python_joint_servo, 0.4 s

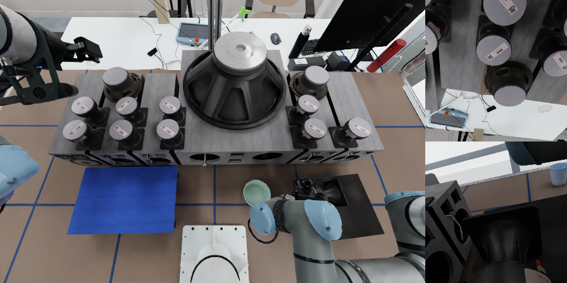R joints 4 -64 125 -163 75 185, 225 -374 165, 24 -82 -52, -96 -12 -26, 81. L joints -57 -126 -141 -52 -93 115, 516 341 496, 59 16 -80, -27 96 0, 87. Camera 165 11 811, 39 -1 -92, -1 -100 1
right.servo_j([0.075, -1.110, 2.178, -2.843, 1.306, 3.228])
right.gripper.move(0.081)
left.servo_j([-1.003, -2.202, -2.453, -0.900, -1.631, 2.001])
left.gripper.move(0.087)

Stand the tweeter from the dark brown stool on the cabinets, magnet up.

right.servo_j([0.123, -1.059, 2.248, -2.950, 1.296, 3.180])
right.gripper.move(0.041)
left.gripper.move(0.088)
